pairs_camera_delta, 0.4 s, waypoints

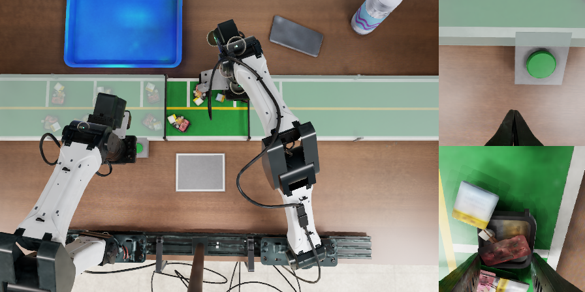R 45 -153 976, 0 15 99, -4 -99 15, 37. L -248 19 906, -3 15 99, 100 1 3, 0. Camera 998, 2 -12 -99

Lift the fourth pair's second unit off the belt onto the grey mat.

R: position x=-26 y=+80 z=-58 rotation rx=+2.0 ry=+0.6 rz=+14.4 grip=-11 | L: position x=+0 y=+0 z=+0 rotation rx=+0.0 ry=+0.0 rz=-0.5
